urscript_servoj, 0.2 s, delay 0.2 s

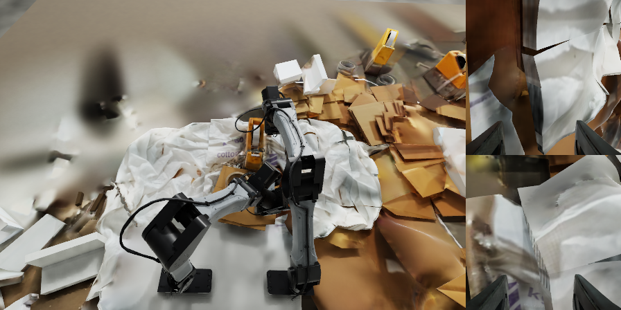R joints 10 136 131 -66 24 9, 539 -164 152, 38 -34 -86, -12 -94 32, 47. L joints -45 94 56 -17 30 -55, 219 -149 122, -1 -71 -71, 0 -71 71, 50. Camera -93 41 916, 55 -1 -83, 2 -100 2
servoj([0.1739, 2.3690, 2.2912, -1.1452, 0.4136, 0.1525]) # right
rq_move(134) # right
servoj([-0.7826, 1.6446, 0.9789, -0.2947, 0.5282, -0.9514]) # left
rq_move(126) # left

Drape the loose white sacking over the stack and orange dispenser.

servoj([0.1688, 2.3653, 2.1151, -0.9581, 0.4902, 0.0446]) # right
rq_move(135) # right
servoj([-0.8310, 1.7410, 0.9878, -0.1974, 0.5000, -1.0048]) # left
